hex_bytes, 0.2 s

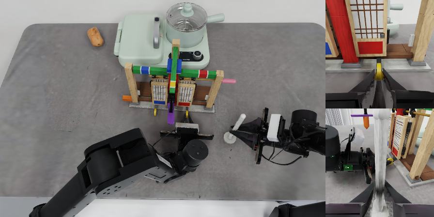R 216 614 268, -90 29 33, 34 -2 94, 12. L 82 678 346, 8 17 98, 100 0 -8, 6. Camera 702, 0 87 49, 100 0 0

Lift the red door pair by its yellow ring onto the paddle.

8038007FF7EA8007F7FFF800800800800800800FFF
